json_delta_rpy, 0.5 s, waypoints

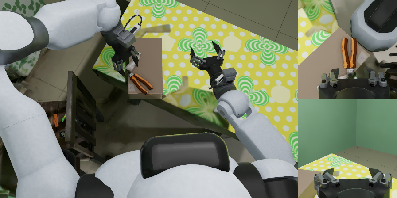R 544 -215 840, 96 15 -26, 15 -99 0, 89. L 474 70 803, -22 -19 -96, -66 75 1, 64. Camera 33 36 1736, 32 -3 -95, -8 -100 0

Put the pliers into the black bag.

{"right": {"grip": 1.00}, "left": {"position": {"x": -18.3, "y": -21.8, "z": -43.2}, "rotation": {"roll": -0.3, "pitch": 0.1, "yaw": -2.4}}}
